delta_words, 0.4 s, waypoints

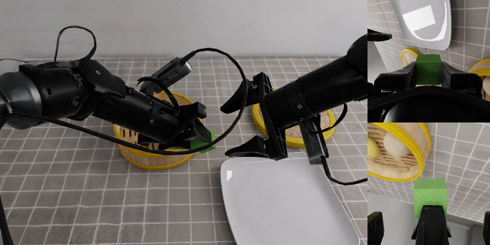R 81 334 304, -71 69 16, 3 25 -97, 79. L 23 366 312, 70 69 19, -72 68 16, 31. Camera 532, 0 72 69, 100 0 0

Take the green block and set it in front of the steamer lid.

R left 39 down 44 away 12 tipaway 1 ccw 1 tipright 1 close 7 L tipaway 0 close 16
